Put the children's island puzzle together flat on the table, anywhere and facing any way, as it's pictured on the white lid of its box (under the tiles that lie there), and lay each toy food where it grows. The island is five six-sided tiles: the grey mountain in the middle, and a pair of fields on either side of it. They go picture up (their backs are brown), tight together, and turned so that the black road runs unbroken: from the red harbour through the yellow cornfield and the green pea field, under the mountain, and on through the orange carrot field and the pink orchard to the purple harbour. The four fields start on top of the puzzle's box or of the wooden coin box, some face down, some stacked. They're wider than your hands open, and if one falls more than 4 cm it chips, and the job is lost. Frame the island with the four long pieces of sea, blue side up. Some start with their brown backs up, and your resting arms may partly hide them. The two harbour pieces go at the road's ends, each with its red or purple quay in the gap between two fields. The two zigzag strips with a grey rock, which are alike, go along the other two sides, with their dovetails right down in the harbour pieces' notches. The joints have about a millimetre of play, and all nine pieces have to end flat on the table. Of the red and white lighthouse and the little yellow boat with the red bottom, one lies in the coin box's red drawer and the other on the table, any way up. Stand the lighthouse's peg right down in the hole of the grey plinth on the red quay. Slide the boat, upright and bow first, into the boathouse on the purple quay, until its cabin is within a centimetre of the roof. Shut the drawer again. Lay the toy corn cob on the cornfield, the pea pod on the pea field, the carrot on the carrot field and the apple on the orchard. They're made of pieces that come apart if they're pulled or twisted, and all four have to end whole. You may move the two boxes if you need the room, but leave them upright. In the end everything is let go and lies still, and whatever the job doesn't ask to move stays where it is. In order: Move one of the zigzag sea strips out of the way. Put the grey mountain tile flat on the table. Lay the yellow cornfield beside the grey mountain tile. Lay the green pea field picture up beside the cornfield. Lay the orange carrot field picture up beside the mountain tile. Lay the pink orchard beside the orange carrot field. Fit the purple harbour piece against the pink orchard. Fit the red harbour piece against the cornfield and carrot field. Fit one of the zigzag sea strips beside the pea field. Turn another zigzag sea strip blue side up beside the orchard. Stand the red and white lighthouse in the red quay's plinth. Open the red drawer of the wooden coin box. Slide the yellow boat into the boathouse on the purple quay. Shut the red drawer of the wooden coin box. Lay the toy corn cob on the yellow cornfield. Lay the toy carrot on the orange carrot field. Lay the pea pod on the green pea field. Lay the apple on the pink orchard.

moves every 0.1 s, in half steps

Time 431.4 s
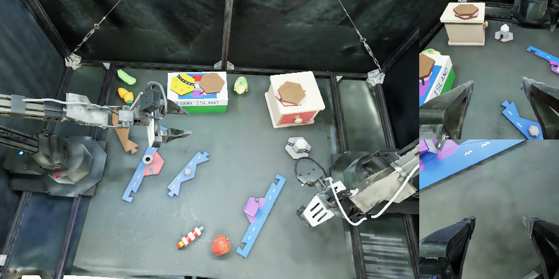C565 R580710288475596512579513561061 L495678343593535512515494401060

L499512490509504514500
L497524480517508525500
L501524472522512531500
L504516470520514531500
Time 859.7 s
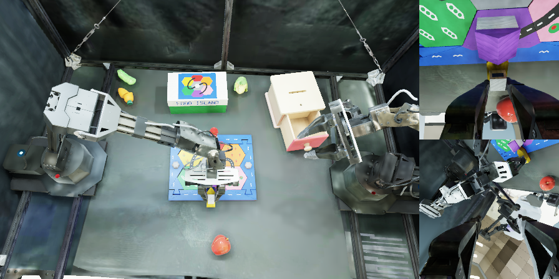C565 R563654313414551492544562435045 L510713294501593463600499501019

L501498528
L501498528
L501498526
L501498524
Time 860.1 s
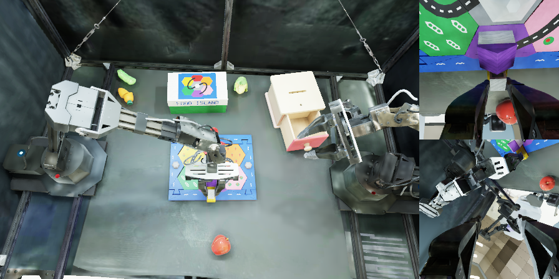C565 R563654313414551492544562435045 L510713297502593464600499501019

L501498516
L501498516
L501498518
L501498516
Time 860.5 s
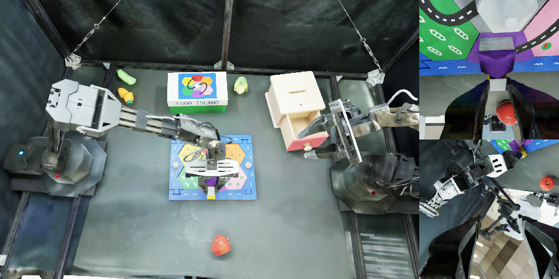C565 R563654313414551492544562435045 L510713300501593464600499501019

L501498510
L500498504
L500498504
L500498504
L500498504
L500498504
L500498504
L500498504
L500498504
L500498508
L501498510
L501498512
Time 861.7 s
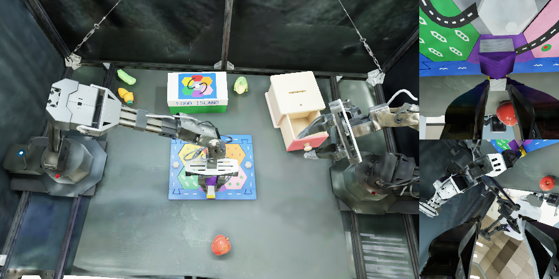C565 R563654313414551492544562435045 L509713300501593464600499501019

L501498516
L503498514
L503498510
L505498510
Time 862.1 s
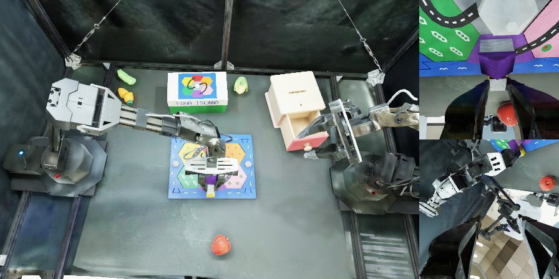C565 R563654313414551492544562435045 L509713301501593464600499500019

L502498508
L502498508
L502498506
L502498506
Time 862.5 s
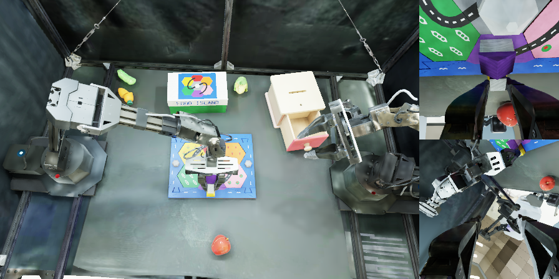C565 R563654313414551492544562435045 L509713302501593464600499501019

L502498504
L502498504
hold
hold
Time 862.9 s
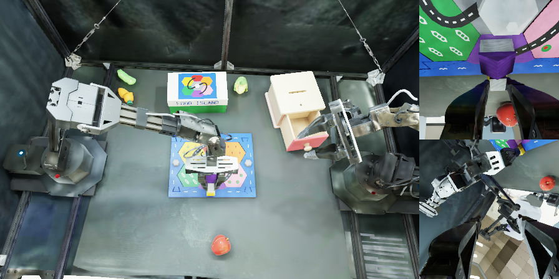C565 R563654313414551492544562435045 L509713302501593464600499501019

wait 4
L502498498498500500514
L502498498498500500514
L500498496498500500511
L499500488
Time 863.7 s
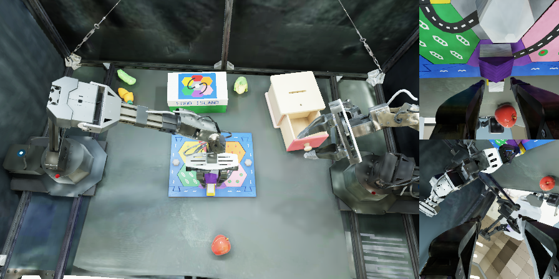C565 R563654313414551492544562435045 L510713304502593464600499502031

L499500484
L499500488
L499500490
L498500492
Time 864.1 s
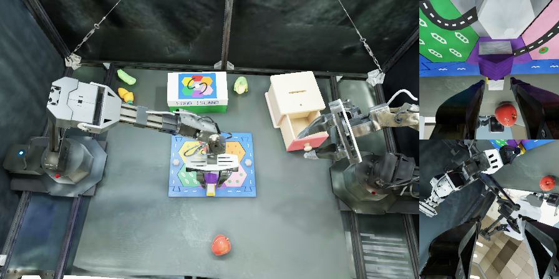C565 R563654313414551492544562435045 L510713303502593463600499502031

L498500496
L500502498
L500502498
hold
L500496502
L500490504
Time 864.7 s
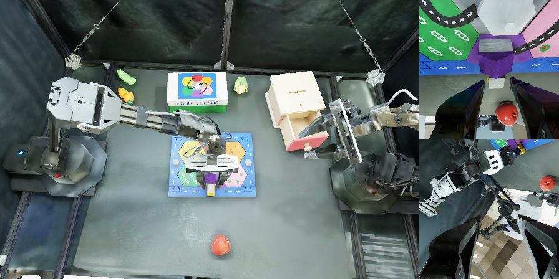C565 R563654313414551492544562435045 L510713303501593463600499501031

L500484506
L501480510
L497464516
L493448524504500498500
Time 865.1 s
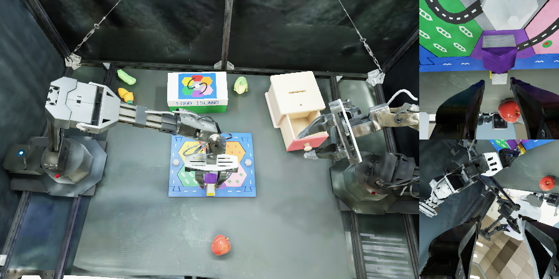C565 R563654313414551492544562435045 L508710303499593463600501500031

L468436534514506495500
L442434541524512495500
L420436542528516495500
L410442541530518496500
